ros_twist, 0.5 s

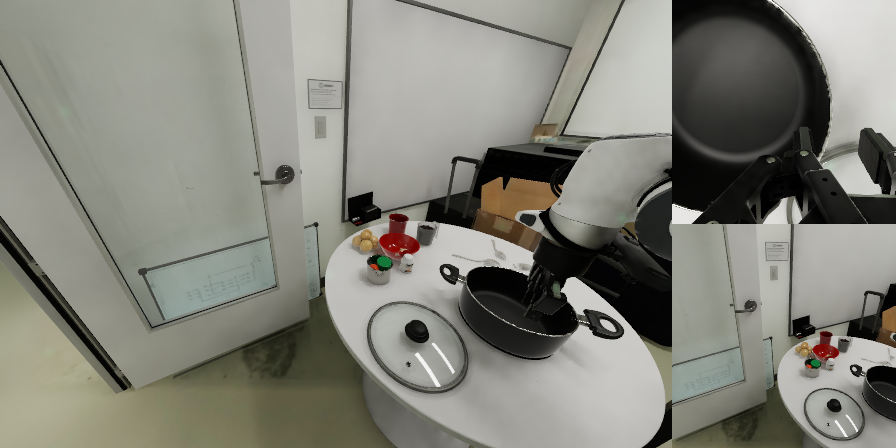R 446 117 161, -1 -1 -100, -39 92 0, 39. Camera 410 657 537, 72 -51 -47, -57 -82 1

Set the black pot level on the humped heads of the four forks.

twist: {linear: {x: -0.001, y: 0.000, z: -0.080}, angular: {x: 0.00, y: 0.00, z: 0.00}}
gripper: {position: 0.040}
